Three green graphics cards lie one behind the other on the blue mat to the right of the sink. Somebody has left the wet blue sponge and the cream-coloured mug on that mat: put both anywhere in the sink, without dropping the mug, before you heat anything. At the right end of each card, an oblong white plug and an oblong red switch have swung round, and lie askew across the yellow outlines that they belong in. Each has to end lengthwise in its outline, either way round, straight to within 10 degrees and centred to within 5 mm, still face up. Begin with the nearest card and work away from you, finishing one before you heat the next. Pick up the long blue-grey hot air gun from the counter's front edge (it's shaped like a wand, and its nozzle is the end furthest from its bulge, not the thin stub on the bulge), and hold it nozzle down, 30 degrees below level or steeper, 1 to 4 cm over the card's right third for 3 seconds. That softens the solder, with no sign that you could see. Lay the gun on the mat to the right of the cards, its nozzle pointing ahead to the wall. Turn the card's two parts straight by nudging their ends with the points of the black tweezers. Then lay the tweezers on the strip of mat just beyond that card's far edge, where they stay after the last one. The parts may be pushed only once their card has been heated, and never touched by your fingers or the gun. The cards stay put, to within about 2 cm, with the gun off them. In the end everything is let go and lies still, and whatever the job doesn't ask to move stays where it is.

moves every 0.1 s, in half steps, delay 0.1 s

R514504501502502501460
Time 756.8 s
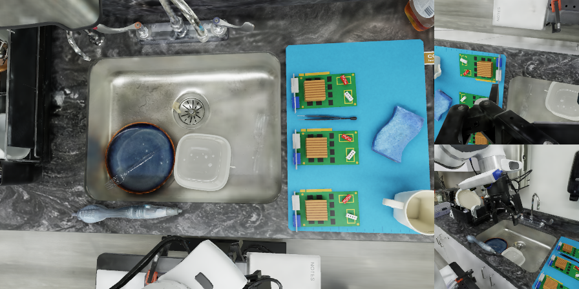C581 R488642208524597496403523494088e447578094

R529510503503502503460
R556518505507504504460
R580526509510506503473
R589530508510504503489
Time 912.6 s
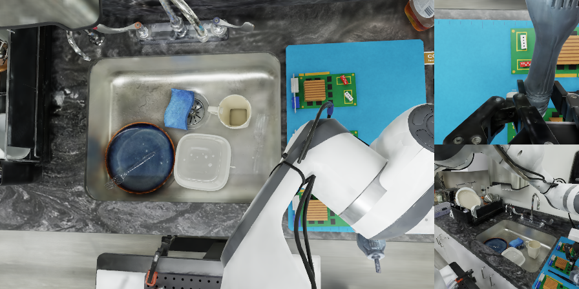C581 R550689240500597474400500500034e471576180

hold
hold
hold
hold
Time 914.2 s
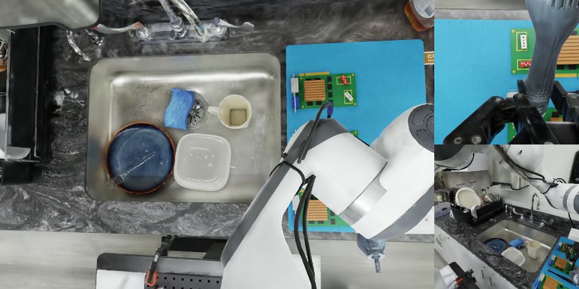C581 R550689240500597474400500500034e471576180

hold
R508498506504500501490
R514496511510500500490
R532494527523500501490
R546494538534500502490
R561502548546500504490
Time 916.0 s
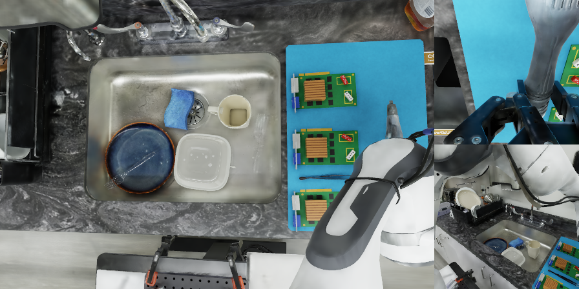C581 R573698260500594535400500501034e484582181

R535554526513500500490
R531550523510500500490
R525546520508500499490
R523544516507500501490
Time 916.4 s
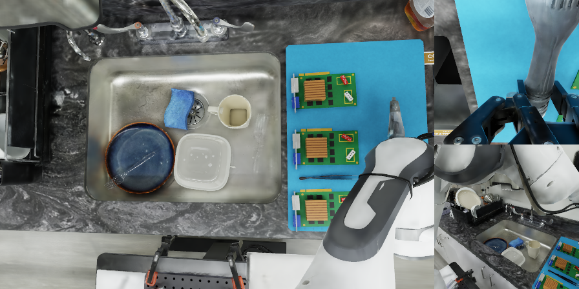C581 R576703262500592539400500500034e488586183

R523544513506500499490
R521542512
R521540512
R520540511
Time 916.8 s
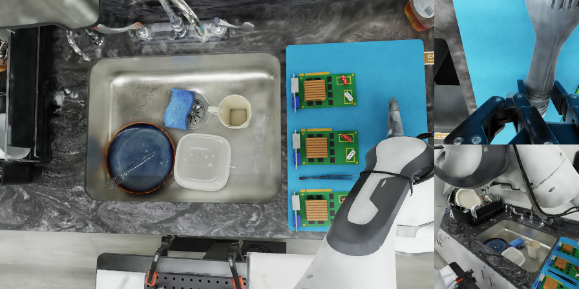C581 R576706263500592540400500500034e489587184

R520534511
R520530511
R520526511
R518524510
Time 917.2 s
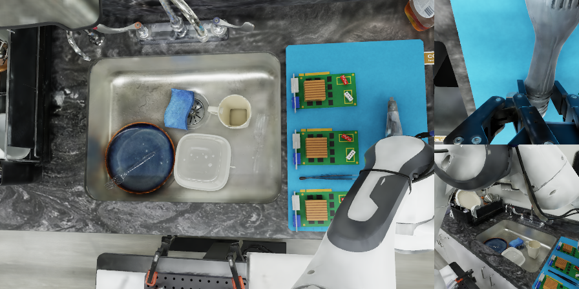C581 R576708263500592540400500500034e490588184

R518524510
R518524510
R518524507
R515518504
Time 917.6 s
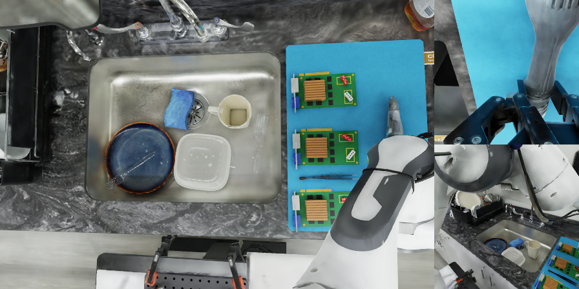C581 R577709263500591541400500500034e491589185

R507510504
hold
R497498503
R494498501
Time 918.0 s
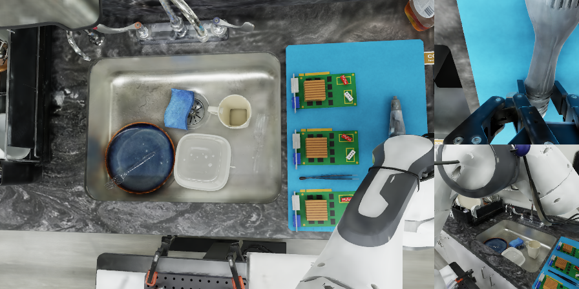C581 R579711264500591542400500500034e493591186

R496498499
R497498497
R497498497
R497498497
R497498497
R497498497
R497498497
R497498497502500501524
R497498497502500501524
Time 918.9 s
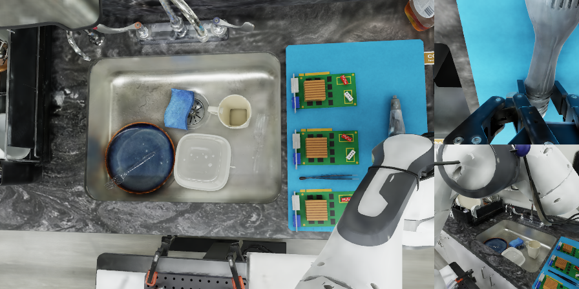C581 R579711264500591542400500500034e493591186

R497498497502500501524
R495498496500500500517
R495498496500500500505
R495498496
